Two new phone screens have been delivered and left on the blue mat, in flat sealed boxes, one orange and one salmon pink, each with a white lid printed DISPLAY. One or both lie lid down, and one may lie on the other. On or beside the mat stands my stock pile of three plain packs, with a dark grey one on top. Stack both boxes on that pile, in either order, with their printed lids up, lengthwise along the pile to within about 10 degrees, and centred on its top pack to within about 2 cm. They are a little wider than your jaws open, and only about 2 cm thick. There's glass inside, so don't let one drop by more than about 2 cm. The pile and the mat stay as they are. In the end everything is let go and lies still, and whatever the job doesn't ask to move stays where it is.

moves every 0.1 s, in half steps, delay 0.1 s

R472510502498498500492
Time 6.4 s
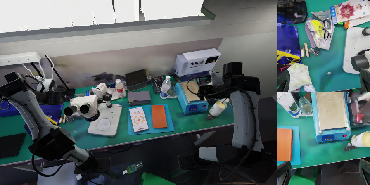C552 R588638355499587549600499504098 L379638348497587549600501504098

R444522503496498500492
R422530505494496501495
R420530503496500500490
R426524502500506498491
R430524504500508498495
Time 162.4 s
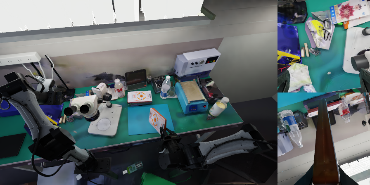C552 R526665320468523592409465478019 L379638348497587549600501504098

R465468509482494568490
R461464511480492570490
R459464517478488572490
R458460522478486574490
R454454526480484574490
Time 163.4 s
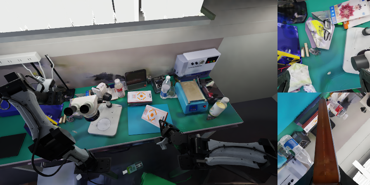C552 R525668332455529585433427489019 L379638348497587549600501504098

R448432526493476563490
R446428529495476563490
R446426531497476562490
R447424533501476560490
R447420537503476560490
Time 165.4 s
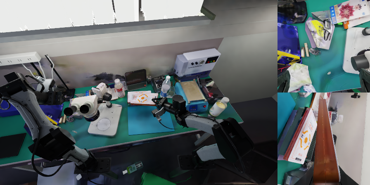C552 R515672373423526558475404510019 L379638348497587549600501504098

R463420561527474534490
R461428559527470534490
R462440569525468532490
R466454569524468528490
R470462553524468524490
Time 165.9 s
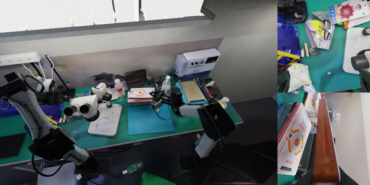C552 R512676387416521550483402511019 L379638348497587549600501504098

R469462539526470520490
R472456522526474520490
R475458514525476516490
R479460514525478516490
R481464516525480514490
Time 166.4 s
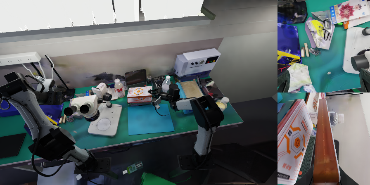C552 R510680393411519541485402512019 L379638348497587549600501504098

R483466513525482512490
R485468509525484512490
R485468507525484512490
R485472507523484510490
R485472509523486510490
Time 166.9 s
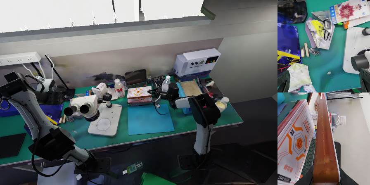C552 R509682394409519537484402511019 L379638348497587549600501504098

R487472509523486510490
R487468507523488510490
R487466507523488512490
R486462505523490512490
R486460505523490512490
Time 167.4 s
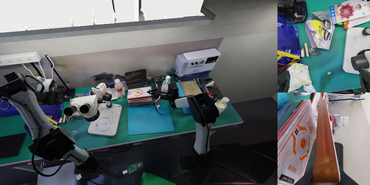C552 R509684394409520536483402511019 L379638348497587549600501504098

R489458507523490512490
R486458505525490512490
R489458507523492512490
R492460505523494510490
R494462504521496508490
